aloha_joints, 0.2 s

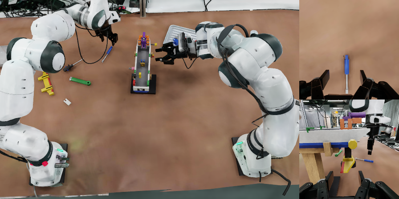R joints 57 38 -34 -118 119 102 -144, 516 -59 153, 5 97 -23, 100 -5 -1, 60. L joints -20 49 -6 -76 7 124 -1, 680 235 80, 0 1 -100, -43 -90 -1, 71. Camera -271 20 1221, 43 -2 -90, -4 -100 0
[-0.345, 0.849, -0.107, -1.330, 0.121, 2.169, -0.017, 0.80, 0.987, 0.655, -0.592, -2.059, 2.086, 1.773, -2.505, 0.68]

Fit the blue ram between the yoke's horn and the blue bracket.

[-0.341, 0.879, -0.107, -1.326, 0.114, 2.195, -0.009, 0.48, 0.987, 0.655, -0.592, -2.059, 2.086, 1.773, -2.505, 0.68]
